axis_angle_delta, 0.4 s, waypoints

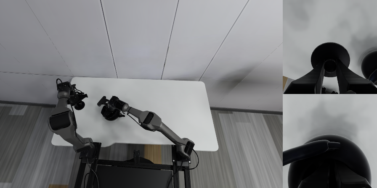R 288 216 55, 16 30 -94, 88 -48 -1, 7. L 275 410 164, 0 0 -100, 43 -90 -1, 21. Camera -158 -24 1092, 50 0 -87, 3 -100 2

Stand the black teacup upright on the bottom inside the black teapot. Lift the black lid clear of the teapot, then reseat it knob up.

right position: -0.2 -0.1 -1.1; rotation: -0.96 0.24 -0.15 0.7; gripper: 1.9
left position: 0.0 0.1 0.0; rotation: 0.54 -0.20 -0.82 0.3; gripper: 0.5
